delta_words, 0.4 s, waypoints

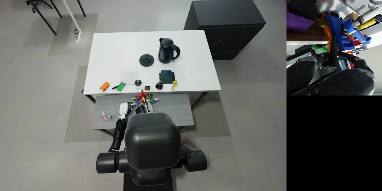R -26 1056 362, 26 52 81, -85 -27 45, 12, tips -1 103 165, -2 140 179, -10 98 117, -31 99 119, -48 100 120. L -115 1116 401, 61 61 51, -19 -52 83, 13, tips -6 114 157, -7 156 166, 8 110 110, 33 113 109, 41 114 111. Camera 1092, -1 92 40, 100 2 0

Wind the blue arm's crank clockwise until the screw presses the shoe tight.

R tipaway 0 close 12t500499500i500500500 L up 16 away 2 tipaway 0 close 13t500500500i500500500
